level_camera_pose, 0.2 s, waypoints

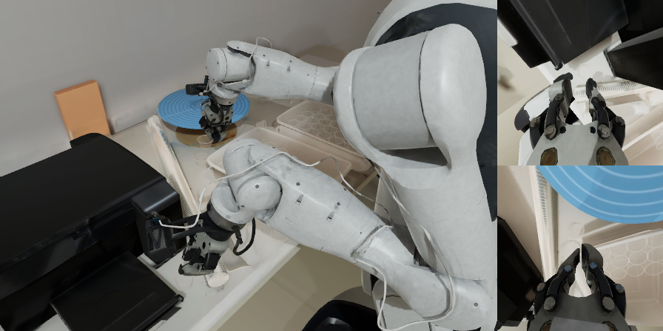R -107 558 891, -27 94 20, 85 14 50, 2. L -112 575 458, -49 87 -1, -30 -16 94, 23. Camera 664, 0 59 80, 100 0 0
R473639473473594520585514550002 L472644364451587499470484594023

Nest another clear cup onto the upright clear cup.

R473639473473594520585514550000 L471644364451587499470484594023
